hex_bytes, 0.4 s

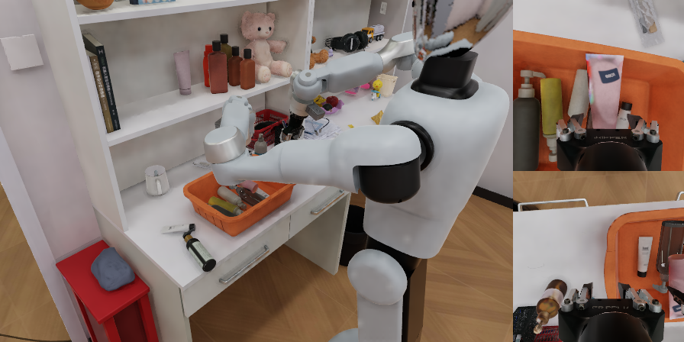R 117 660 1222, -20 96 21, -74 -1 -67, 43. L -53 729 1130, 2 97 23, 59 -20 78, 75. Camera 835, 0 53 85, 100 0 0

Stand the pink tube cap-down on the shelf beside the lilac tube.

8008008008008008009688007FC88D7F47FF7FCAB9
